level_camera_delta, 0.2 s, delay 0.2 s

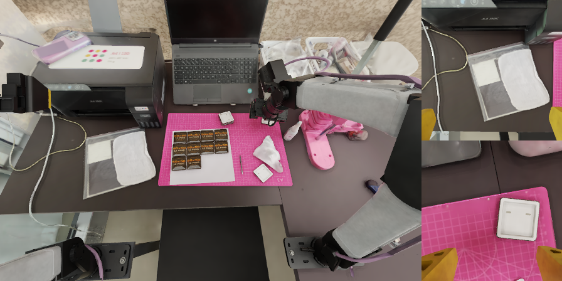R 207 493 379, 10 90 43, 99 -5 -14, 63. L -365 250 217, -3 88 47, 100 1 5, 94. Camera 562, 1 88 48, 100 -2 0

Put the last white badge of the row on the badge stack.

R522506508515512501501 L500500500500500500501
